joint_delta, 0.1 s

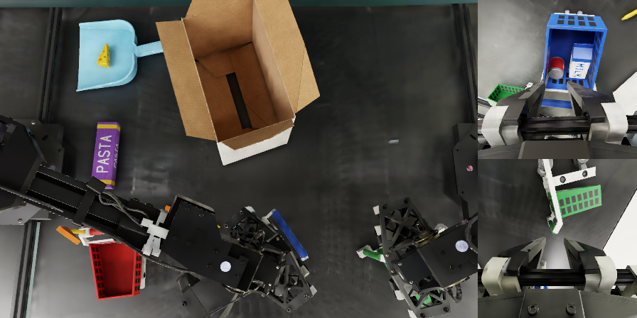R joints 29 -3 24 2 76 -166, -155 -213 150, 4 -13 -99, -96 -26 0, 28. L joints -20 27 -11 11 62 117, -153 -38 123, 8 -26 -96, 79 61 -10, 32. Camera -165 8 802, 24 3 -97, 1 -100 -3

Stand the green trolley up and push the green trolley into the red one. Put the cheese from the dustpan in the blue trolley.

R500500500500500500501 L498482493497526491499
